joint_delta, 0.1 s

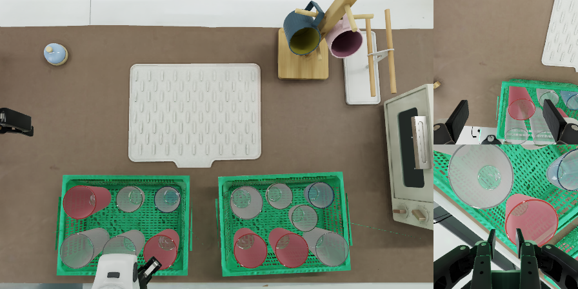R joints 32 13 39 -103 -11 109 31, 229 141 170, 3 -6 -100, 71 -70 6, 31. L joints -2 -1 -4 -95 -2 90 -7, 536 388 310, -9 -3 -100, 9 -100 2, 88. Camera 453 -16 879, 11 -2 -99, -1 -100 2

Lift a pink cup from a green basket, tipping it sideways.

R503502498496486513513501
